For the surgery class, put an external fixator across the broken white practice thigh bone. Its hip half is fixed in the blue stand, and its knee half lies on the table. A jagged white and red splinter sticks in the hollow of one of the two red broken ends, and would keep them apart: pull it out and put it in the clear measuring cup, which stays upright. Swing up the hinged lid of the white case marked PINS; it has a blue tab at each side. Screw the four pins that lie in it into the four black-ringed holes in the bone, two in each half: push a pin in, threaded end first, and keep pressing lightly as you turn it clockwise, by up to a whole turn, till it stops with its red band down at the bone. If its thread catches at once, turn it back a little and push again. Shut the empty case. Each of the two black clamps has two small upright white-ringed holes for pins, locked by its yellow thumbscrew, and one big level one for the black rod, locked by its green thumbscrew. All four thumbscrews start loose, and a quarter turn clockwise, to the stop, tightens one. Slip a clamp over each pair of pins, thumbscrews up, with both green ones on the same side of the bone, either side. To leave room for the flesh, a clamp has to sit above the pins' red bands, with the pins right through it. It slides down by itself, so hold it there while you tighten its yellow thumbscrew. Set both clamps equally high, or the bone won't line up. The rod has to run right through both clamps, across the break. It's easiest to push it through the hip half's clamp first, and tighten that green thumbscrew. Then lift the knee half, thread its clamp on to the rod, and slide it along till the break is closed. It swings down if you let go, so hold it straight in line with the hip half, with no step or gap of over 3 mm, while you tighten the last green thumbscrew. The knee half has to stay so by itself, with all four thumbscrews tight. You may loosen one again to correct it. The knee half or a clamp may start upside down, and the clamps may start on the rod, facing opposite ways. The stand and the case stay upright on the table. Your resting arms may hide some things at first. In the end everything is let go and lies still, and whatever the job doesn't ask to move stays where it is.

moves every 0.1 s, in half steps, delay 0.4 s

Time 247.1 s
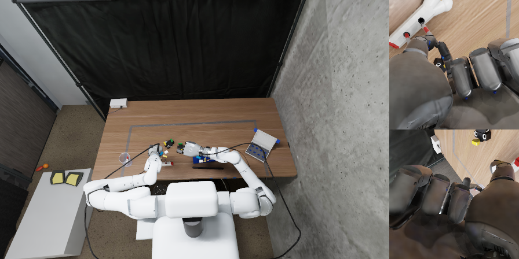C557 R476798404466577555579555472041e588782320 L433815399473596493468499595005e374745320

R486516495471516516500 Le501510490
R486514495471516516500
R486516495473516515500
R486518495473518515500
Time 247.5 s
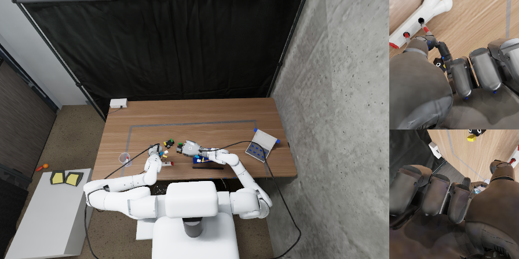C557 R473800403462581544569557455041e583786316 L432816399473596492468499595005e374746320

R484516493471518514500
R482518491471516514500
R482518491473516513500
R483518489473516513500
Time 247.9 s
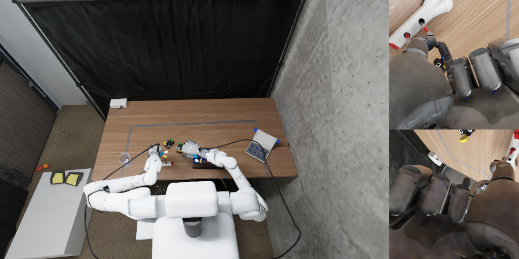C557 R471803403458584533556553437041e578789311 L432816399474596492468499595005e375747319

R481516489475514513500
R481516489477514511500e477506477
R482518491477514511500
R477524489473514511500 Le501508490
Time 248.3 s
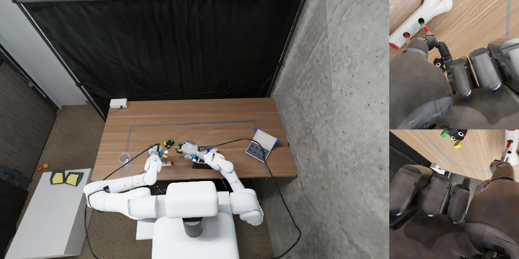C557 R468806403454586522544544422041e572792305 L433816399473596493468499595005e375747319

R470528490469518512500 Le501508490
R463546490467520512500
R457558488467520512500
R457560488471516508500
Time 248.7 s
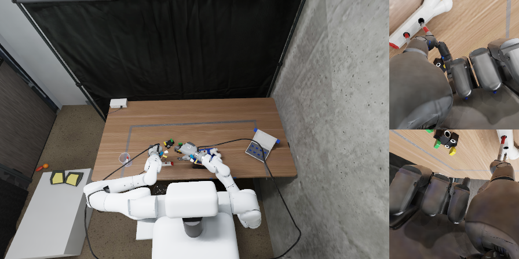C557 R465810402449585514532533411041e565793300 L433815399473596493469499595005e375747319

R461550490478512505500
R468538492484510503500
R480522495490504503500
R484518495492504504500
